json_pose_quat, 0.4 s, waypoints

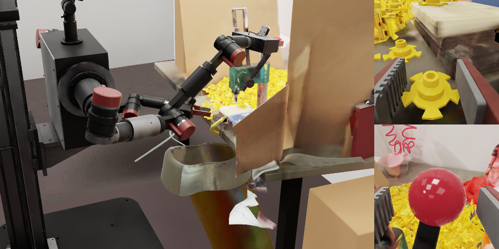R 753 -54 333, 90 38 -20, 39 -92 0, 53. L 568 103 23, 91 -37 -19, -38 -93 1, 35. Base. Camera -221 -1598 876, 34 83 -44, 92 -38 0
{"right": {"position": [0.753, -0.054, 0.333], "rotation": [0.126, -0.759, -0.154, -0.620], "gripper": 0.053}, "left": {"position": [0.568, 0.103, 0.023], "rotation": [0.125, 0.757, -0.148, 0.624], "gripper": 0.035}, "base": [0.000, 0.000, 0.000]}

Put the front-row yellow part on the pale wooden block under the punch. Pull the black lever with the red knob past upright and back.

{"right": {"position": [0.761, -0.051, 0.332], "rotation": [0.126, -0.758, -0.153, -0.621], "gripper": 0.052}, "left": {"position": [0.571, 0.102, 0.019], "rotation": [0.125, 0.756, -0.148, 0.626], "gripper": 0.034}}
